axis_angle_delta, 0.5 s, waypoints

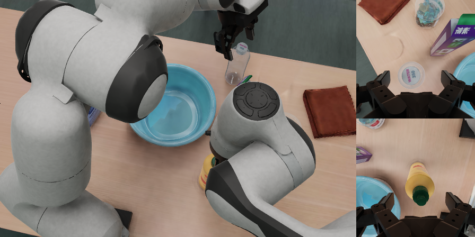R 193 -30 235, 0 7 -100, -99 -13 0, 85. L 535 -35 187, -21 -33 -92, -86 51 1, 85. Camera -59 11 1061, 37 8 -92, 21 -98 0

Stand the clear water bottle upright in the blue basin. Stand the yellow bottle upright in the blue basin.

right position: -0.2 -0.1 -0.7; rotation: -0.01 0.00 -1.00 0.2; gripper: 2.7
left position: 0.5 -0.7 -1.0; rotation: -0.89 0.03 -0.46 1.3; gripper: 2.6
